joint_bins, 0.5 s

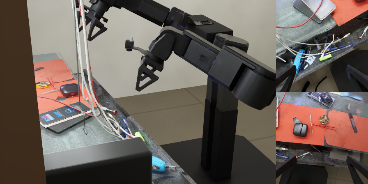R joints -117 27 90 -111 -95 -71 79, 565 -83 198, 55 5 -83, 22 -97 8, 100. L joints 104 -71 -79 132 92 38 -83, 465 274 128, 48 -13 -87, -39 -92 -8, 99. Torso joints 220. Base. Camera 868 1440 649, -29 -86 -41, -95 32 0

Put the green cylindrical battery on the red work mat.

128 128 128 128 128 128 128 254 128 128 128 128 128 128 128 253 128 143 128 128
